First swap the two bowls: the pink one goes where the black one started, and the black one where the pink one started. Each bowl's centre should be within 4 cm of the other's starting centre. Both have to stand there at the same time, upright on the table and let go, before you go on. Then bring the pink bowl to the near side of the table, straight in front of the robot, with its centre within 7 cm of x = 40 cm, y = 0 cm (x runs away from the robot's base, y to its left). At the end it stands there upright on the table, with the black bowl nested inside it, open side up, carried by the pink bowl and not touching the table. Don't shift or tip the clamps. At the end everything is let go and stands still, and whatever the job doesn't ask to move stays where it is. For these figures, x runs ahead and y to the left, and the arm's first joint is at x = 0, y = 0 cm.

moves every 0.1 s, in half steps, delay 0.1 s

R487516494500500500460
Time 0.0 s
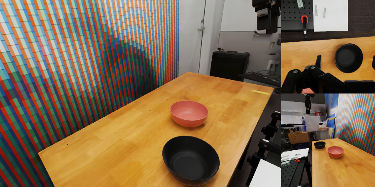C525 R574513343503595468425481436087e676437306

R475534487500500500460
R451562478505500498460
R434586467508500497467
R416606458513500496477
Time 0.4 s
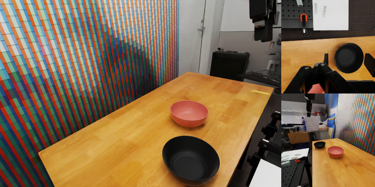C525 R571518342503595470426482435061e673436307

R405618452519500494486
R402624451524500492500
R402626455530498490500
R401626457533498488500
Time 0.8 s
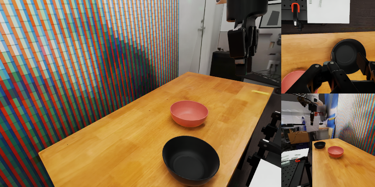C525 R559535335506598480426491433042e663434311

R395624459535498488500
R389622458533498488500
R384624455532498489500
R380626453527500491500
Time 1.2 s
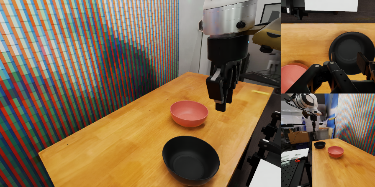C525 R547554329513599501428510431042e645435320

R378630450522500491500
R383626452517502493500
R388622455512504495500
R405602466507504495500
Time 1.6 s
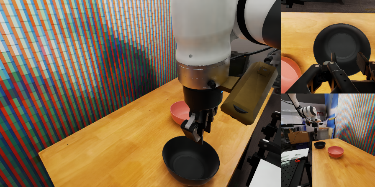C525 R533572322516598515431522431042e622443332

R420584476506504496500
R445548490506504496500
R467520499506504496500
R482500504506504496500
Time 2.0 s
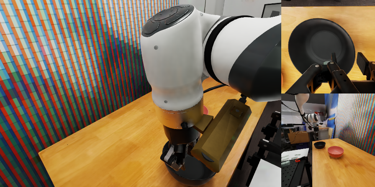C525 R523585317517597515430523432042e607453336

R489492508505502498500
R494490508505502498500
R496492507505502498500
R497494505
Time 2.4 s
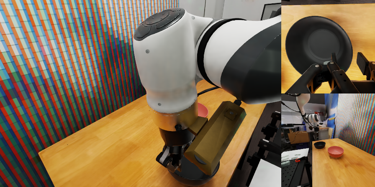C525 R522585318518597516430524433042e605455336

R498498504
hold
hold
hold
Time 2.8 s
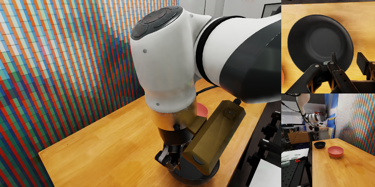C525 R521584318519597517430525434042e605455336

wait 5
R481506497
R464512495
R461542498
R466570501
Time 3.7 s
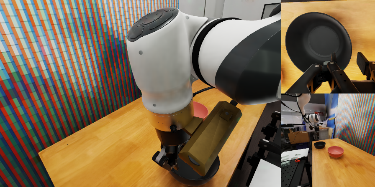C525 R519585318518597517430525433042e603456336

R479568503
R487568503
R492562503
R493546501498500504460
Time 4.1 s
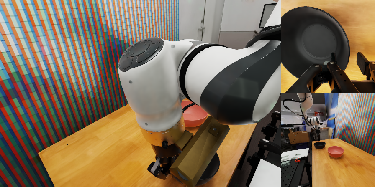C525 R517595319521596518430527434042e598462337

R494532499497500505460
R491518496497500505461
R491508496497500505471
R491502496497500505480
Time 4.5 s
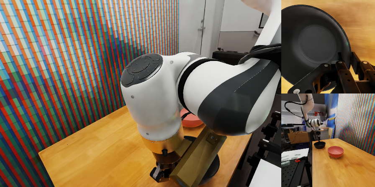C525 R518599320521596518430528434015e596465337

R491502496497500505490
R491502496497500505495
R491502496497500505495
R491482496497498505495
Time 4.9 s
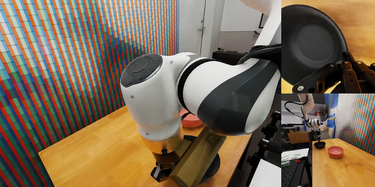C525 R517600320521596518430527434005e596465337

R496462496
R499438497
R505416498
R510424498
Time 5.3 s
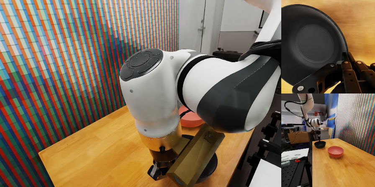C525 R515597320518597517429525434005e596464337

R518442500
R526462502499498493495
R530478502500498491495
R532484503498498490495
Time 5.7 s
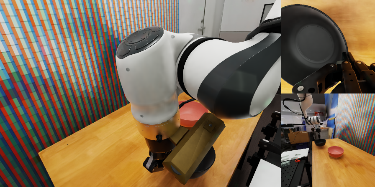C525 R512591319515597518428523434005e599461336

R530484502498498490495
R526484502499498493495
R517484502
R510488503
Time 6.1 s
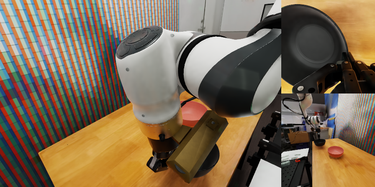C525 R515590319519597518430526434005e599460336

R505494503
hold
hold
R498504499
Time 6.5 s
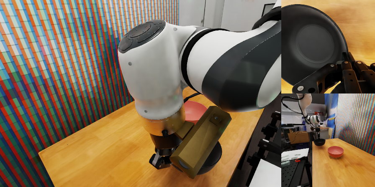C525 R517588320519597518430526433005e601459336

R496504498
R495504497
R495504497
R495504497
R495504497
R495504497
R495504497
R484502514
R471502530
R453502557499496502495
R438504579500494500495
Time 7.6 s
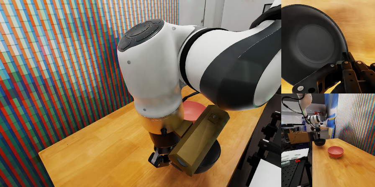C525 R516588321519597518430526433005e600459336

R426506599500488500495
R418506609501484498495
R413508615502480496495
R412510617504478497495
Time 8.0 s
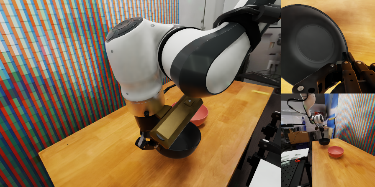C525 R506587335517597517433524429005e598463340

R410520616504478497495
R411530614504478497495
R425548596504482497495
R435564579504486497495
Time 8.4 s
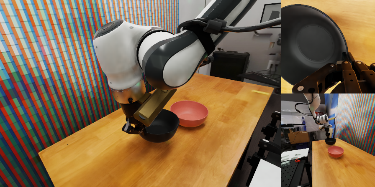C525 R495588351514597519441524423005e593471344

R457568550504490497495
R472564529504494497495
R481548515505496498495
R483530512505496498495
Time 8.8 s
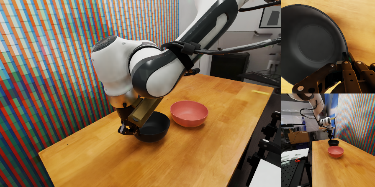C525 R491597358515597518444523420005e589480347

R482516509506496501495
R485508508506496501495
R489510508507496499537
R489512508507496499537
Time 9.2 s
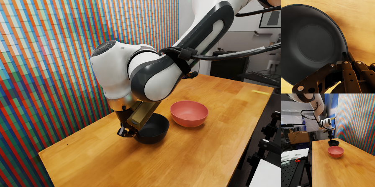C525 R490598358515597518444523420005e588482347

R491512509507496499535
R492510507505498498527
R494508508504498500517
R496506509504498500508
